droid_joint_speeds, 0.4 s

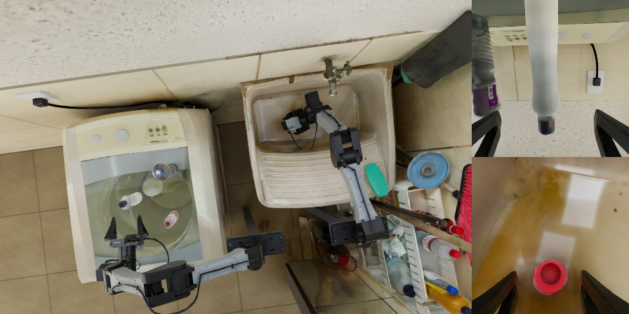R joints 5 194 138 -33 -37 -103, 456 -46 -142, -4 60 -80, 95 26 15, 59. L joints 91 148 107 -67 78 -71, 161 627 224, 98 -5 -19, 6 100 2, 87. Camera 287 228 1379, 4 -1 -100, -14 -99 0

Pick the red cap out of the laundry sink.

[0.00, 0.01, 0.01, 0.00, 0.00, 0.00, 0.40, 0.00, 0.00, -0.01, 0.02, 0.01, -0.01, 0.11]
